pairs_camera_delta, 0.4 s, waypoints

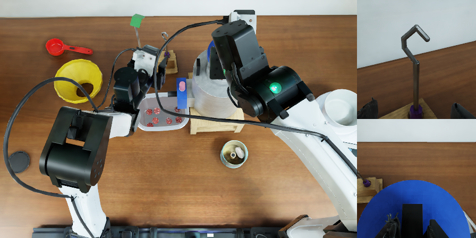R 110 -154 658, -2 -52 85, 100 -1 2, 13. L -62 -186 878, 38 -78 49, 92 35 -15, 55. Camera 898, -1 -35 -94

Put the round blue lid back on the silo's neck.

R: position x=+1 y=+12 z=+1 rotation rx=+1.1 ry=-0.5 rz=-0.7 grip=-13 | L: position x=+1 y=-2 z=-4 rotation rx=+0.5 ry=+0.0 rz=+0.0
